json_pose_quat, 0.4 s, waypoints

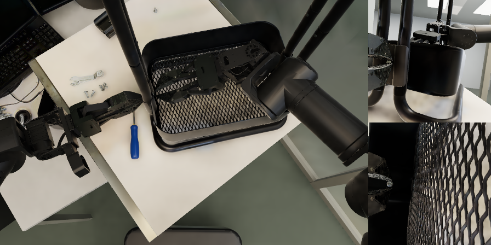R 514 68 109, -17 89 -43, -97 -24 -10, 13. L 499 115 105, 44 -90 -3, -13 -3 -99, 5. Camera 226 -4 806, 29 1 -96, 2 -100 0
{"right": {"position": [0.514, 0.068, 0.109], "rotation": [0.362, -0.683, 0.501, 0.390], "gripper": 0.013}, "left": {"position": [0.499, 0.115, 0.105], "rotation": [0.115, -0.207, 0.688, -0.686], "gripper": 0.005}}

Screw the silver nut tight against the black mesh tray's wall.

{"right": {"position": [0.514, 0.064, 0.108], "rotation": [0.409, -0.701, 0.467, 0.351]}, "left": {"position": [0.499, 0.114, 0.105], "rotation": [0.108, -0.207, 0.688, -0.687]}}
